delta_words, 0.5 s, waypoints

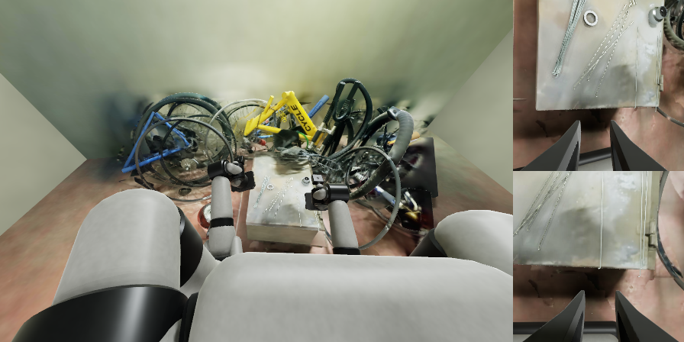R 249 622 394, 1 90 43, 100 1 -4, 24. L -22 568 455, 38 82 42, 91 -41 -2, 23. Base. Camera 1116, 0 72 69, 100 0 0

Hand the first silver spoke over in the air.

R right 1 up 1 away 1 tipaway 1 open 1 L right 0 tipaway 1 open 1 B525501498
